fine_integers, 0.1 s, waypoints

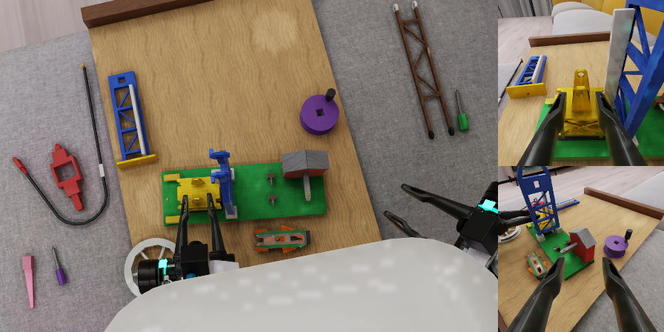R 207 -178 148, 69 66 -30, 69 -72 2, 33. L 267 65 75, 98 -12 -16, -12 -99 -1, 25. Camera 163 17 781, 19 -4 -98, -20 -98 0
20709,-17820,14797,-20670,-8488,-15303,3294,26749,6546,7499,23362,-1512,19833,2526

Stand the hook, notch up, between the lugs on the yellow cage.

20634,-15695,13522,-21595,-10350,-13651,3476,26596,6529,7615,23402,-1484,19775,2500
